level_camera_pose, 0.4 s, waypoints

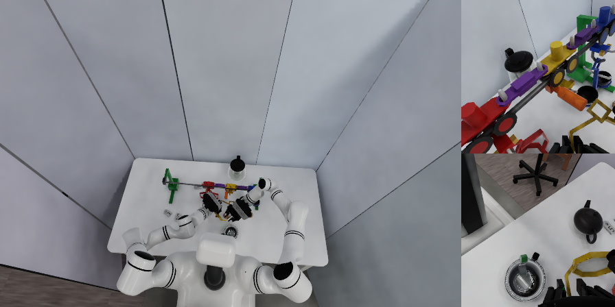R 23 1284 428, -52 83 -19, -65 -24 73, 20. L -28 1269 503, 40 70 59, 64 24 -73, 4. Camera 1409, 2 84 54, 100 -3 0
R506821357448583481435476573020 L493817376540570559564524427004

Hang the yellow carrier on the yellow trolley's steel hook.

R505823356448583481435476573017 L493817376540570559564524427000
